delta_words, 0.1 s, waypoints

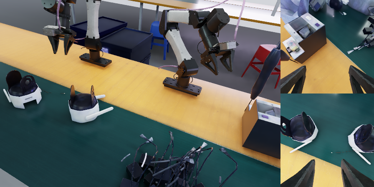R -310 352 762, -5 86 -51, -100 -1 8, 40. L 346 342 662, 33 59 -73, -92 3 -39, 67. Camera 580, 4 58 81, 100 -7 0

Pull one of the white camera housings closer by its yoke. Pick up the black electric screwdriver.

R right 29 down 23 near 40 tipnear 1 ccw 4 close 1 L right 52 down 10 away 30 tipnear 10 ccw 17 tipright 5 close 1
